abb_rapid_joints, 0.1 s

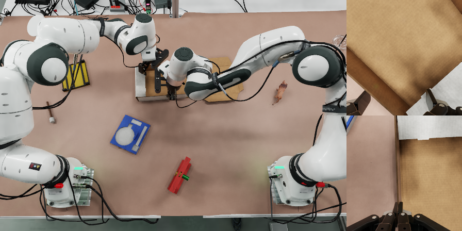R joints 12 52 47 -100 -45 141 -13, 387 47 48, -2 21 -98, 100 4 -1, 4. L joints -14 47 -25 -91 23 129 82, 559 155 32, -7 5 -100, -78 62 9, 89. Camera -91 14 1037, 34 1 -94, 0 -100 -1
T_ROB_R: MoveAbsJ [11.6,52.2,47.5,-100.1,-45.3,140.7,-13.2], vmax, fine, tool0;
T_ROB_R: g_MoveTo 3.8;
T_ROB_L: MoveAbsJ [-14.5,46.9,-24.7,-90.6,22.7,128.9,81.7], vmax, fine, tool0;
T_ROB_L: g_MoveTo 89.4;

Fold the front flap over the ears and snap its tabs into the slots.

T_ROB_R: MoveAbsJ [11.7,51.9,47.1,-100.2,-45.6,140.9,-12.6], vmax, fine, tool0;
T_ROB_R: g_MoveTo 0.0;
T_ROB_L: MoveAbsJ [-14.5,45.8,-24.2,-91.9,22.1,129.1,81.8], vmax, fine, tool0;
